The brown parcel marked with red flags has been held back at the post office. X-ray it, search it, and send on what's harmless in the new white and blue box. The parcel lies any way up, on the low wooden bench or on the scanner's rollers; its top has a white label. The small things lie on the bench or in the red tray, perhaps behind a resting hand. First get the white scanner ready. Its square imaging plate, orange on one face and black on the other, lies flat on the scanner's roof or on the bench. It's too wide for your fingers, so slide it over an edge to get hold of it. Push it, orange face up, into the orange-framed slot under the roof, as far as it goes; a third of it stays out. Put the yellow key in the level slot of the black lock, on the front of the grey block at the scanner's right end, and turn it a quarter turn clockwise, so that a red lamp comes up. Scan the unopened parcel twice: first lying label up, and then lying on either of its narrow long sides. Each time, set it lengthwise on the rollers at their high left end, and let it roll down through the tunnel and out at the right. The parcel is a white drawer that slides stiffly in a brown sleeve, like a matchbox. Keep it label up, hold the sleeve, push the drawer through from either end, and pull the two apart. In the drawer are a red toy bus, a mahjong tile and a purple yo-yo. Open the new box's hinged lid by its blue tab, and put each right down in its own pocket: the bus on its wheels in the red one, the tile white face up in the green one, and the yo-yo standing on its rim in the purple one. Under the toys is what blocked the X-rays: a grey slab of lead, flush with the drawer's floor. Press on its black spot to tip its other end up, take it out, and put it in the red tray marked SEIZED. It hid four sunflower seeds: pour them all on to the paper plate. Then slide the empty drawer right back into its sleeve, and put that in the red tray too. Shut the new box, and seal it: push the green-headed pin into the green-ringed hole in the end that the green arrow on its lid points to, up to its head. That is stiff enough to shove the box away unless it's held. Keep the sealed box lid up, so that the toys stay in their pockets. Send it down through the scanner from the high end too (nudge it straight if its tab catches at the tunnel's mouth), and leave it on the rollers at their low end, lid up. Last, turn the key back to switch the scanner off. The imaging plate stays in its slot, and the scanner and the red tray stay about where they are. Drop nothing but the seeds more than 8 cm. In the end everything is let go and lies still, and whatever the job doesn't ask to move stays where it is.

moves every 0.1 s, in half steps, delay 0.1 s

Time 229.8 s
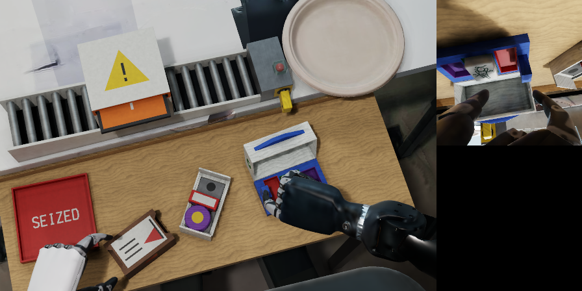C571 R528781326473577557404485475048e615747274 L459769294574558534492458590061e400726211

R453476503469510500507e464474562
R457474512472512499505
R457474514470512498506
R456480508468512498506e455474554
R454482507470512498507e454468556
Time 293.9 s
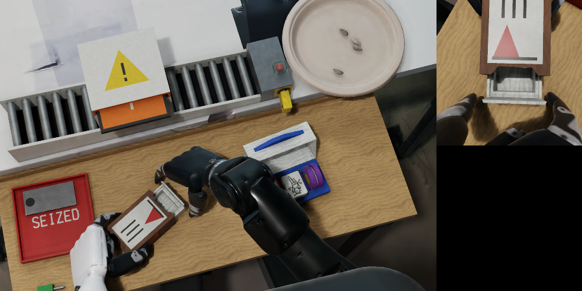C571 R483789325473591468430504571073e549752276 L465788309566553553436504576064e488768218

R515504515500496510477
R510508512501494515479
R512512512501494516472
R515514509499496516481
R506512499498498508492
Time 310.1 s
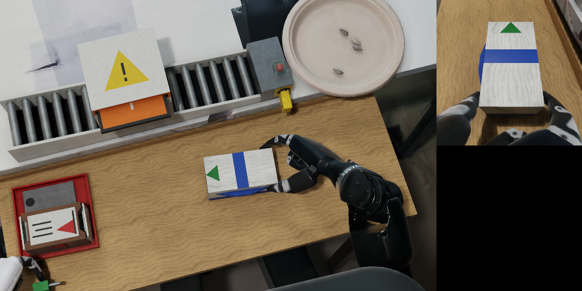C571 R521785336424564489486500599062e570765262 L429787286564577503488507599015e413742200

L573478534
L555480529505504497491
L553482531503504496491
L556482535
L571478542
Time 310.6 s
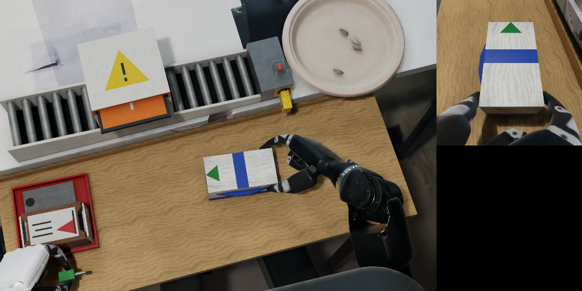C571 R521785336424564489486500599062e570765261 L441784291565576501489508599015e416745205

L555480533506504499491e538538536
L552482535505504497491e545542539
L559482542
L570480548505502497491
L552482537505504497491
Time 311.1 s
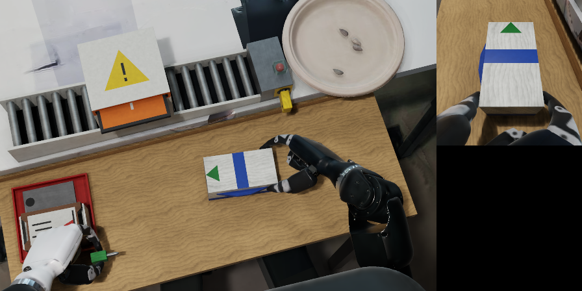C571 R521785336424564489486500599062e570765261 L456781300566575501490508599015e425754216

L550486538505504497491e556534547
L552492547502504498491e571540556
L570488558503504493491
L549490544503502496491
L538500546502502498491
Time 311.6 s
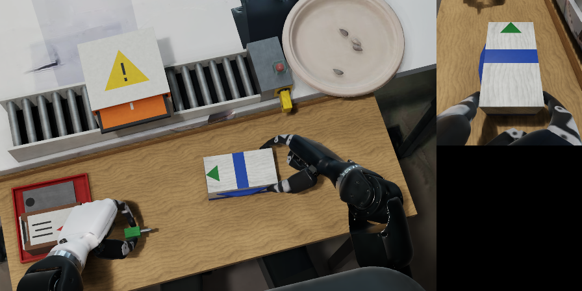C571 R521785336424564489486500599062e570765261 L469779309568573500494506600015e436760227

L538514554502504498491e558516550
L547518564503504496491e569518556
L542508547503502494491
L532510545503502496491
L528516546
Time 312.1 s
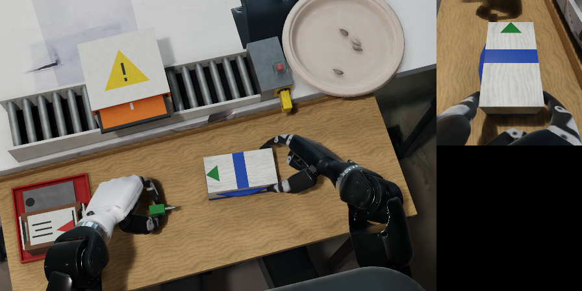C571 R521785336424564489486500599062e570765261 L476783318569572497496507600015e445762236

L530518546e544502537
L529514538502502498491e543504531
L525508531
L514504525
L513502519
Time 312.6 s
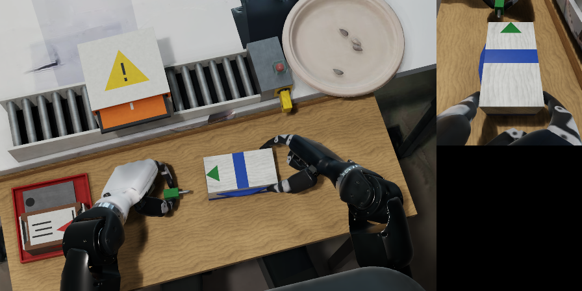C571 R521785336424564489486500599062e570765261 L482788326570571497497507600015e452762243

L513500515
L516500513
L516500513e529502510
L516500511e531504510
L520498512
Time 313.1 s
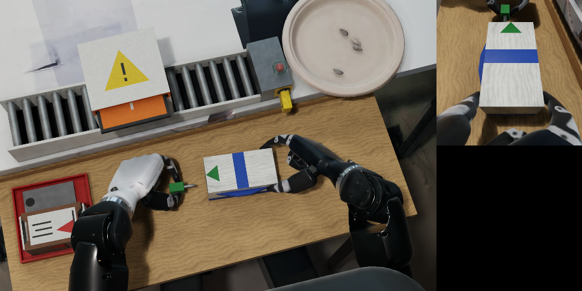C571 R521785336424564489486500599062e570765261 L484789329569572498497506600015e455762245

L513500509
L505498507
L501498504
L501498504
L499498504
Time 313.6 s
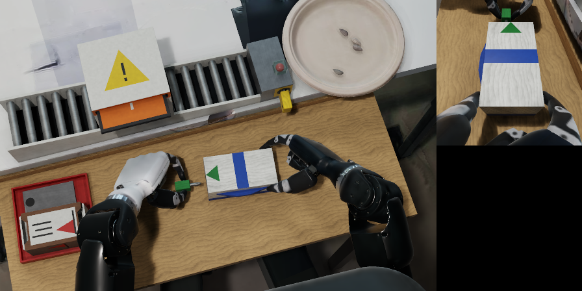C571 R521785336424564489486500599062e570765261 L486789330570571497497507600015e458763246

hold
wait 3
L503498505
L508496510
L508496512
L505498507
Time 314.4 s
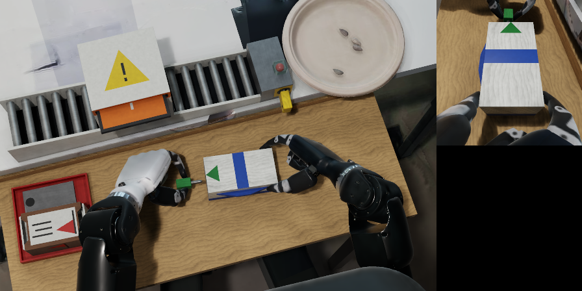C571 R521785336424564489486500599062e570765261 L487788331570572498497506600015e458762246

hold
hold
hold
L506500501
L512500502
L514500501
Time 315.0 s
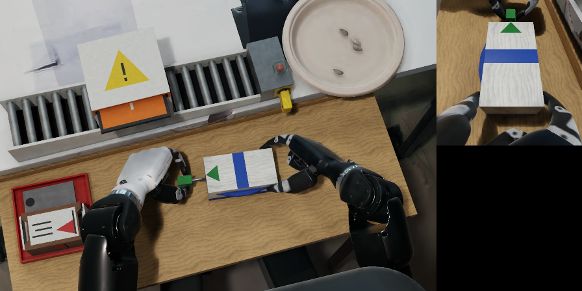C571 R521785336424564489486500599062e570765261 L488788332570572498497506600015e459762247

L514500501
L516500501
L514500503e522502502
L516498503e526502503
L518498501
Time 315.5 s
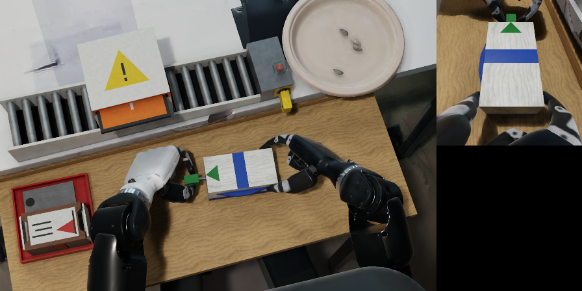C571 R521785336424564489486500599062e570765261 L491789332569572498497506600015e462762248

L516498499
L516498499
L520498500
L520498500
L522498500
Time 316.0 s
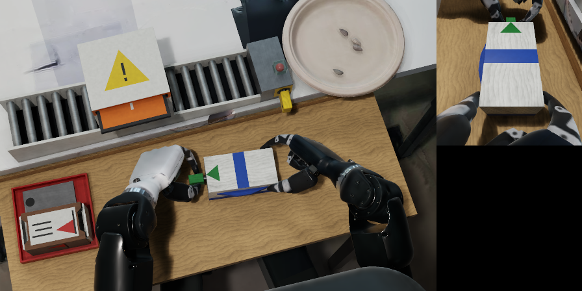C571 R521785336424564489486500599062e570765262 L493789332569572498496506600015e465763248

L520498502e526500503
L522498502e526500503
L520496500
L516498499
R496500499 L516498499
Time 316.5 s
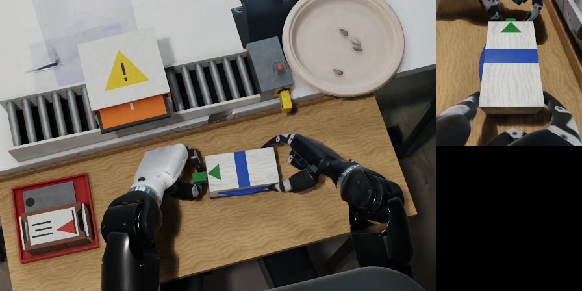C571 R522785336424565490486500599062e570765261 L494789333569573499495506600015e468763248

R496500499 L516498499
R496498499 L515498499
R496500499 L515498499
R496498499 L516496499
L517498497
L508498500
R498500498 L502500500
R498500500500500502529 L504500501501504496531
R498500500500500502529e480500496 L504498501500504498531
R498500500500500500520e482500497 L504500499500502498519
R501492506504504501505 L502498498500502498505
R506494509
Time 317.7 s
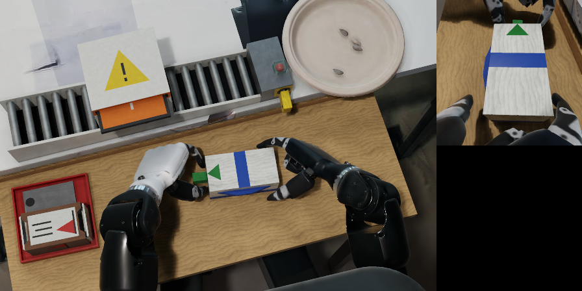C571 R520785335424564487484501599080e569765261 L494788333570572498497506600034e467762249

R511498508
R507500503
R531488506 L491480496
R555474509 L476458495
R547480509 L478464500
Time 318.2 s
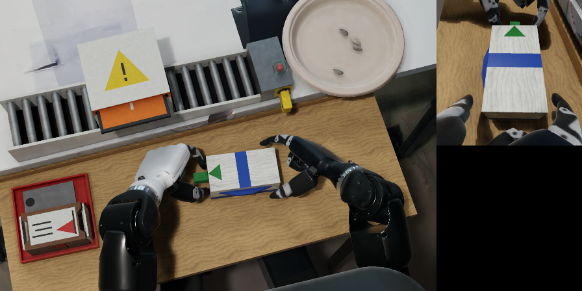C571 R524783335424563488484501599081e569765261 L494786332570571496499507600034e467762249

R555482513e504496511 L485482505
R559476509e506496513 L496496501
R537478507
R507486503 L496492497500494498522
R500492502 L493486495503490494522
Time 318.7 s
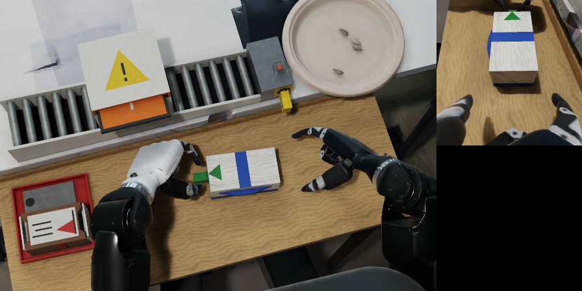C571 R535780337424564489487501599081e573764263 L492783333570571498498505600038e465762249

R500494500 L504480499505490493532
R500496500e483498505 L516486501503490493523
Re481498504 L530492504505492493522
R496496501 L530498504505492495513e549506491
R492498498 L526502501503494496507e547504491
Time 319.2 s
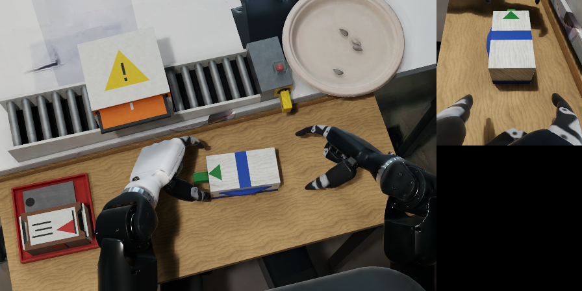C571 R535779338424564489486500599081e572764263 L495779334573568506490501600081e470763248

L526500501501496494500
L518500501503496496500
L514502503502494498500
L514504501
L516502501502496498500
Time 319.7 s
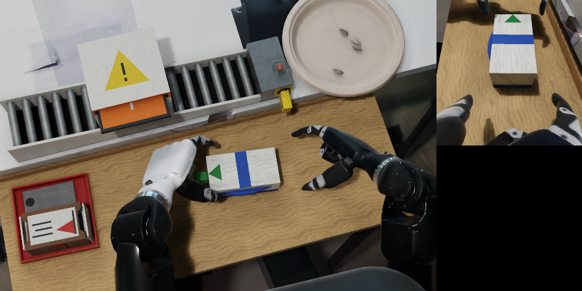C571 R534779337424564488485500599081e571764263 L500779334575565509487500599081e476764246

L512502502
Re487498502 L506502501
Re487498502
R496498499
hold
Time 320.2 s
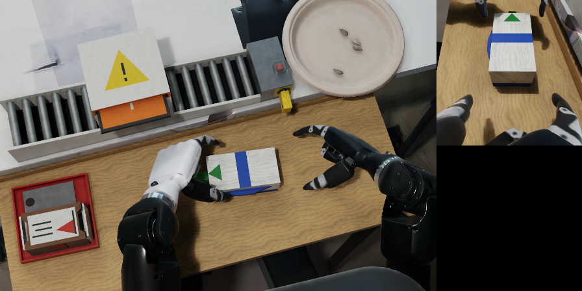C571 R535779338424564489486500599081e569764263 L502779334576564511487499599081e478764246

hold
hold
hold
L514512501498500512500
L528522501495500524500
L543520500497502514500
